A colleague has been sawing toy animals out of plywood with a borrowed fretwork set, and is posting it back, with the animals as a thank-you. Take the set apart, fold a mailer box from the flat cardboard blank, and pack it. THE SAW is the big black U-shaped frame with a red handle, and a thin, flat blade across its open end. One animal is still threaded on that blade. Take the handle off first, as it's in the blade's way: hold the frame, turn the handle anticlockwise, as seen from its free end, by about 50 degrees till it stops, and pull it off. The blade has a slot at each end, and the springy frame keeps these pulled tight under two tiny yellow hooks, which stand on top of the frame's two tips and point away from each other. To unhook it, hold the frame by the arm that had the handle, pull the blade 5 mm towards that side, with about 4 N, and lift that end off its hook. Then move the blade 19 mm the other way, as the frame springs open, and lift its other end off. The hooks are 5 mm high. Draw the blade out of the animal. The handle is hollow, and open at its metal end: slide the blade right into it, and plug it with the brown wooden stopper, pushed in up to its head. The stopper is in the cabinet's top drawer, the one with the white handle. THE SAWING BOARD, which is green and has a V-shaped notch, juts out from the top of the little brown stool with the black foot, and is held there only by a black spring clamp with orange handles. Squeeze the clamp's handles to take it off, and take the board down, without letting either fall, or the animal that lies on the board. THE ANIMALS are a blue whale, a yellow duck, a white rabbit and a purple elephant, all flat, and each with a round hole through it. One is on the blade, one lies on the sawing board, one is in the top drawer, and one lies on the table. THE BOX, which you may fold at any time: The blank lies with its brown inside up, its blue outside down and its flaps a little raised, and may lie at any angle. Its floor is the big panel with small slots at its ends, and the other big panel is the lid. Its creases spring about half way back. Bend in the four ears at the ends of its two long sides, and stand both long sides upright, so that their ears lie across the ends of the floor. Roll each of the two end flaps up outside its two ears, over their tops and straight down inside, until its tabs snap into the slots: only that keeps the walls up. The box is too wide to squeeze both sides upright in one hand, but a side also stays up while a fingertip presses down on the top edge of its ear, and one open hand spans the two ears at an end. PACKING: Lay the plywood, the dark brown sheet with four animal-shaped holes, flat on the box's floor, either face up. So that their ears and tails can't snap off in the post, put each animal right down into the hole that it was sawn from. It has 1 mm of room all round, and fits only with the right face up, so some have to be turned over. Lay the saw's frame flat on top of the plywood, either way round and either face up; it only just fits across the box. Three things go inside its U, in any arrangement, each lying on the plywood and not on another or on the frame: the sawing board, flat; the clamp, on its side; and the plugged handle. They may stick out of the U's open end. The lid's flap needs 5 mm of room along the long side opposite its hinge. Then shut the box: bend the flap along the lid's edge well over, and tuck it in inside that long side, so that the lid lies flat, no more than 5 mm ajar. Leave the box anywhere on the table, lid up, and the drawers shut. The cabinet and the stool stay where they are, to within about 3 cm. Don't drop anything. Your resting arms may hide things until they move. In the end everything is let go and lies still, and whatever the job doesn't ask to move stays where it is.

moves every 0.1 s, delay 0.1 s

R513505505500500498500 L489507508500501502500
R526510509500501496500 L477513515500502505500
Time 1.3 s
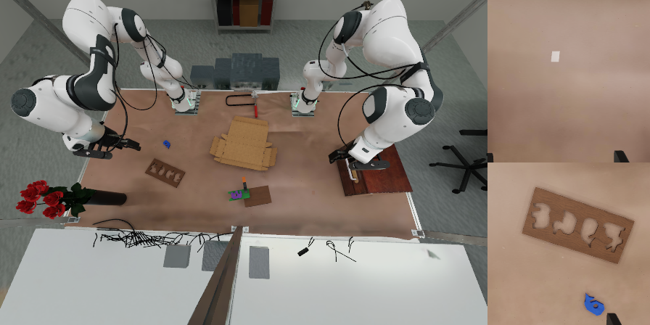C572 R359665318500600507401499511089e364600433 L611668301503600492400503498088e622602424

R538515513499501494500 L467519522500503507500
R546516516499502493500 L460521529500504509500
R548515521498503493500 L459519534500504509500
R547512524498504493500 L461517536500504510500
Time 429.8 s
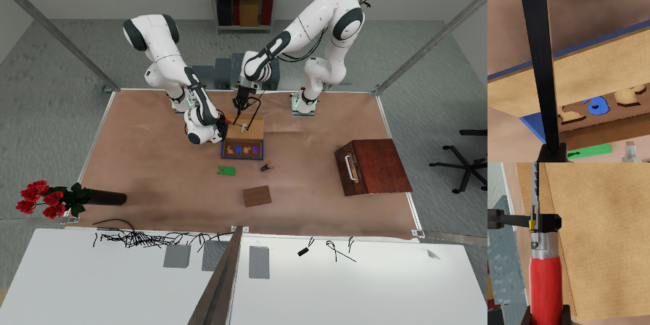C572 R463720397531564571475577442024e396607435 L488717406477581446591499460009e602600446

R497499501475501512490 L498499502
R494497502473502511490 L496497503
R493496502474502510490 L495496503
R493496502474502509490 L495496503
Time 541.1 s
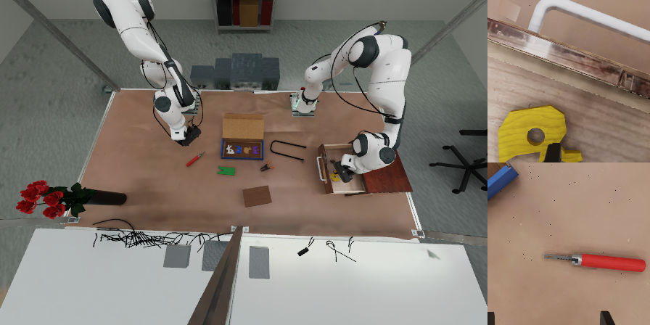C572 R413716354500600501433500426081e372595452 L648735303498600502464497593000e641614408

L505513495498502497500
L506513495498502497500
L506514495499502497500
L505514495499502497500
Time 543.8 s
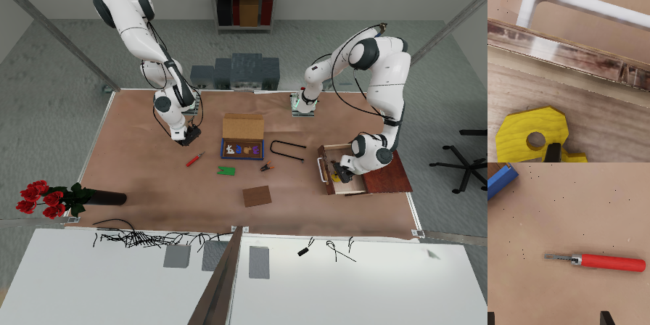C572 R413716354500600501433500426081e372595452 L651738301500600500466500594000e641615407

L512508500
L511508500
L509508500
L509508500
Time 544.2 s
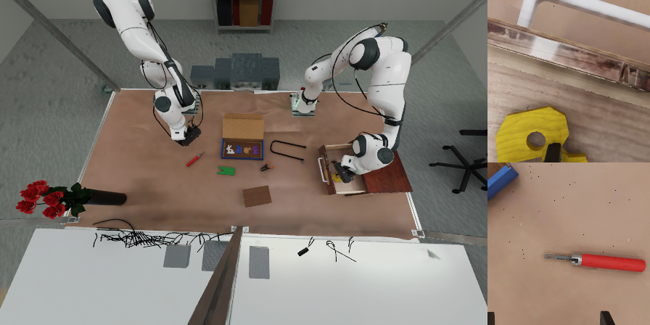C572 R413716354500600501433500426081e372595452 L652738301501600500465501594000e642615407

L509508500
L509508500
L509508500
L509508500
L506506500
L503504500
L502496500
L502489500
L502480500500499502540
L502471500500498503540
L503463500498494507540
L502457500497490510540
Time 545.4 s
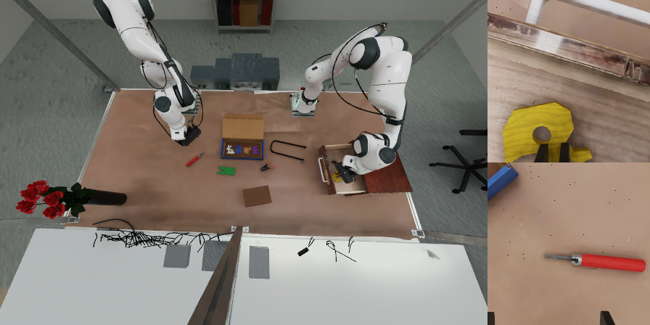C572 R413716354500600501433500426081e372595452 L653736300501600499464501593019e642614408

L501455500496487514540
L501454501495486516531
L498465502496490513519
L495477503498495509507
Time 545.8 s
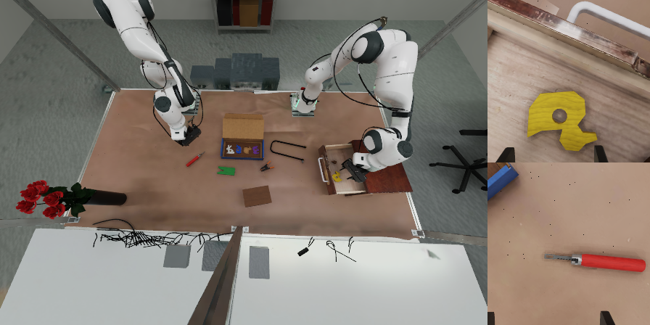C572 R413716354500600501433500426081e372595452 L656725299491599493452502587065e643611412

L491487504500499506500
L488492504500501505500
L488493504500501505500
L490493504500500505500
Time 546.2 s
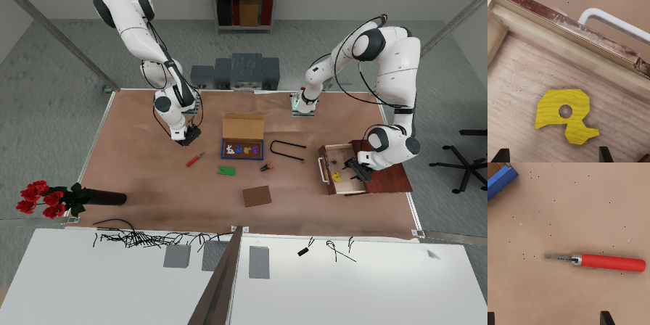C572 R413716354500600501433500426081e372595452 L656722299489599491449502586068e643610414

L493493505500501504500
L497494505
L500495504
L500497503
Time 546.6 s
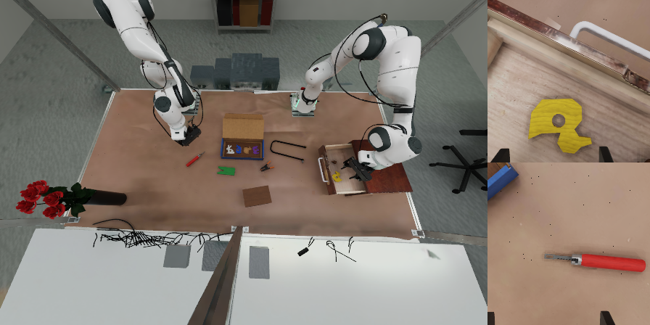C572 R413716354500600501433500426081e372595452 L654721299485598491449500586068e644610414

L500499502
hold
hold
hold
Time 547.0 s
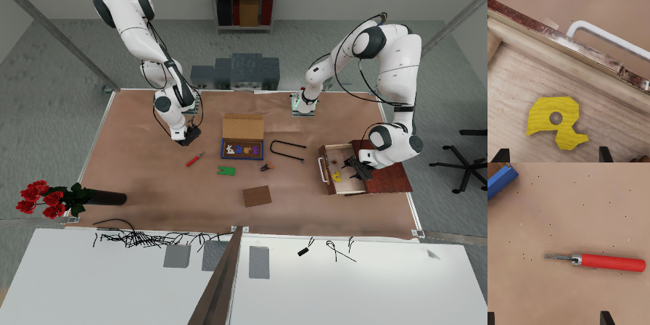C572 R413716354500600501433500426081e372595452 L654720300485598491450500586068e643609415

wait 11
L496511494500498500500
L492521490
L488531486500496501500
L486537484500495501500
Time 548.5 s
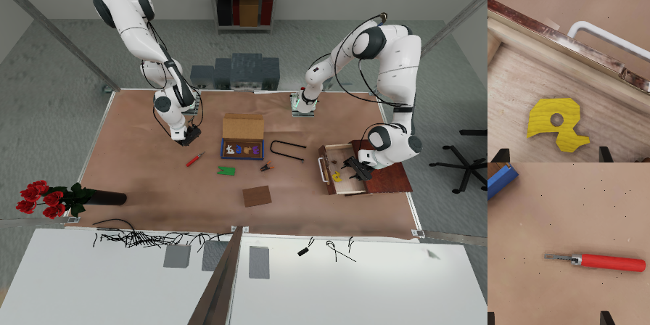C572 R413716354500600501433500426081e372595452 L654722299484598491450500586068e644610414

L488532487500495501500
L490528489501496500500
L493523491501497499500
L495519492501497499500
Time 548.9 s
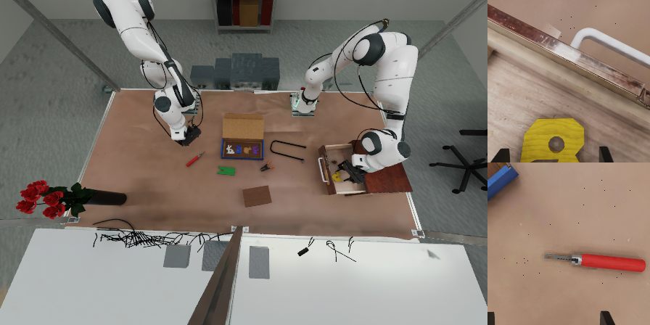C572 R413716354500600501433500426081e372595452 L650731297483598490448499585068e645613410

L497517492501497498500
L498516493501497498500
L498516493501497498500
L499515493501497498500
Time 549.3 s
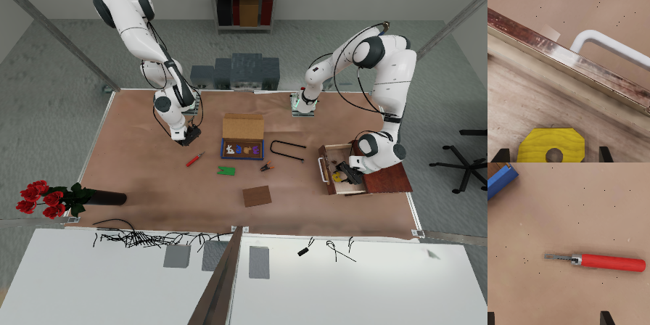C572 R413716354500600501433500426081e372595452 L649735296482598490448499585068e646615408

L499516494501498497500
L500513494501498497500
L500512494501498497500
L501512495501498497500
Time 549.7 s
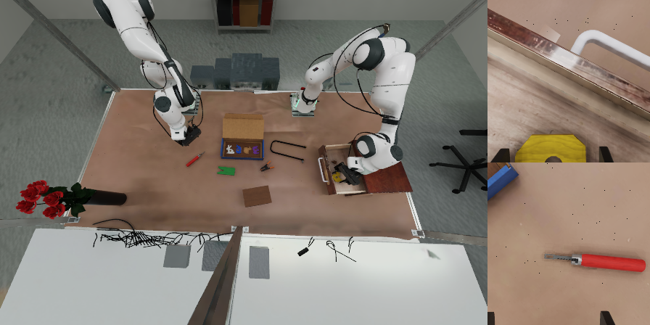C572 R413716354500600501433500426081e372595452 L648737296481598490447499585068e646616407

L501510495501498497500
L502509495501498497500
L502507496501498497500
L502506496501498497500
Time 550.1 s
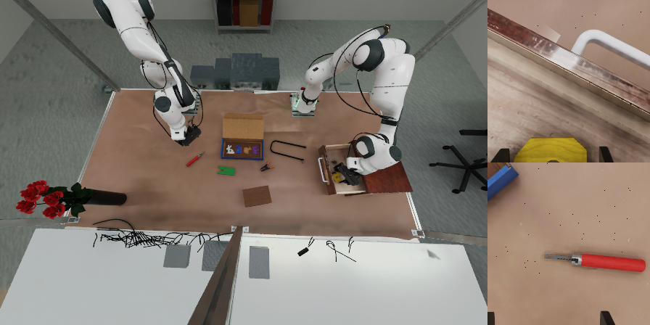C572 R413716354500600501433500426081e372595452 L648738296481598489447499585068e646616407

L502506496501498497500
L502506496501498497500
L502506496501498497500
L501504496
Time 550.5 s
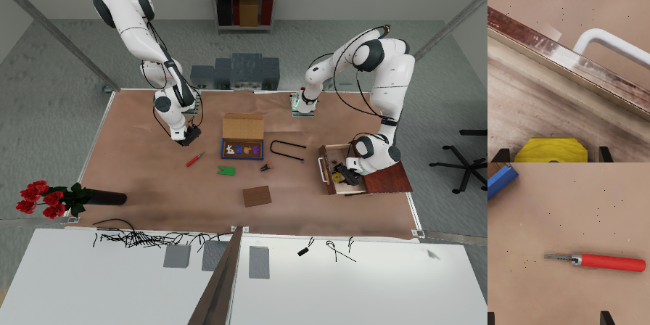C572 R413716354500600501433500426081e372595452 L648739296483598490446500584068e646617406

L501502496
L502500497
L502499498
hold
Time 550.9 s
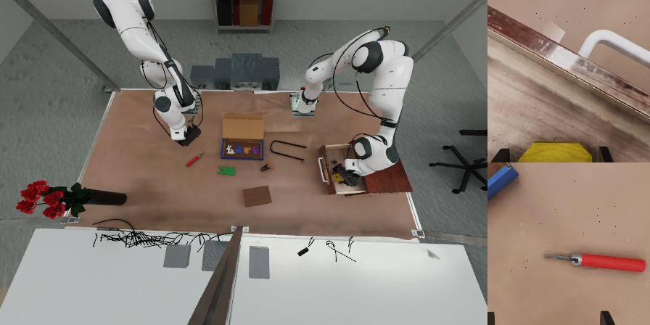C572 R413716354500600501433500426081e372595452 L648740295484598490446500584068e646617405

hold
hold
L499500502
L499500502
L499500502
L499500502
L499500502
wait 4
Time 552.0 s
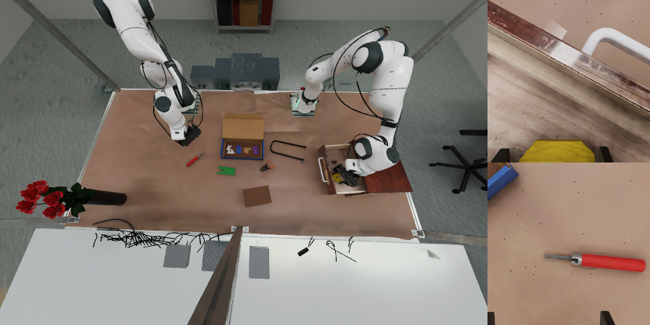C572 R413716354500600501433500426081e372595452 L649740295484598490446500584068e646618405

hold
L499500501
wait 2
L499500501500500500460
L499500501500500500460
L499500501500500500460
L500500501500500500460
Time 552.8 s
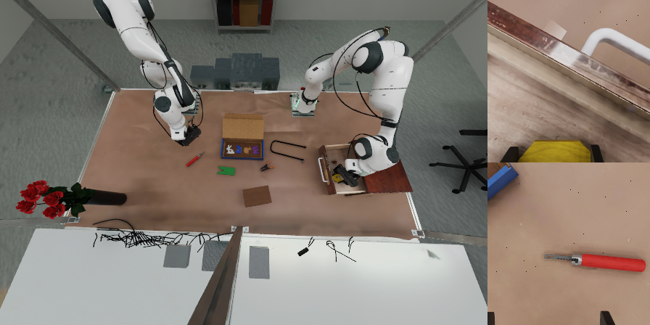C572 R413716354500600501433500426081e372595452 L649740295484598490446500584056e646618405

L500500501500500500460
L500500501500500500460
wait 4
L502490502
L503480503
L504467504
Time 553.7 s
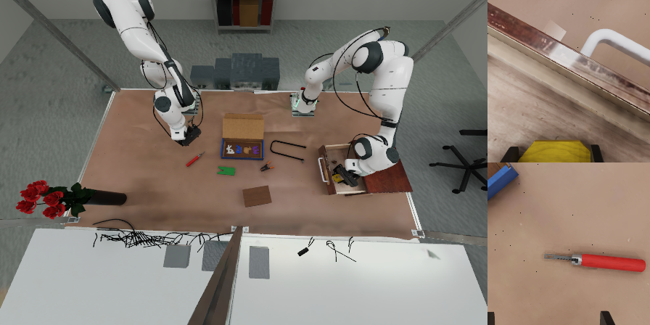C572 R413716354500600501433500426081e372595452 L648739295484598490446500584056e646617406

L505454504
L504443503
L503436501
L501433500
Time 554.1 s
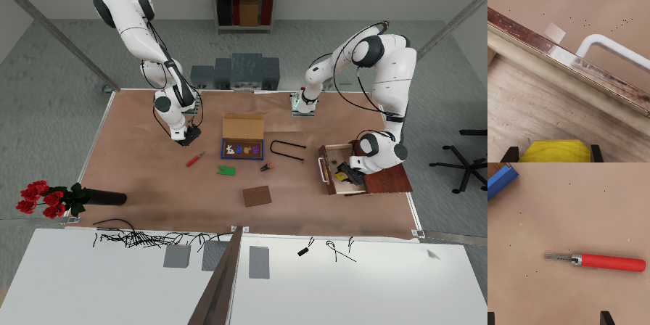C572 R413716354500600501433500426081e372595452 L650729296485598491446500584056e644613410

L499433499
L497452498499499503490
L496471497499499504490
L495488496499499504490
